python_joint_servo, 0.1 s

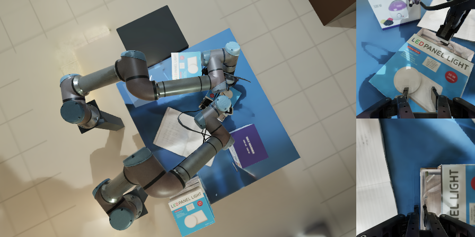R joints 102 -45 71 -112 -91 73, 688 -26 30, -7 -3 -100, 87 49 -8, 10. L joints 74 -24 33 -94 -118 -79, 825 78 49, -19 -43 -88, -91 42 -1, 45. Camera 434 -78 1420, 4 8 -100, 89 -45 0
right.servo_j([1.780, -0.791, 1.244, -1.950, -1.581, 1.277])
right.gripper.move(0.010)
left.servo_j([1.292, -0.427, 0.576, -1.637, -2.058, -1.381])
left.gripper.move(0.045)

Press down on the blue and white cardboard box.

right.servo_j([1.779, -0.811, 1.242, -1.936, -1.583, 1.278])
right.gripper.move(0.034)
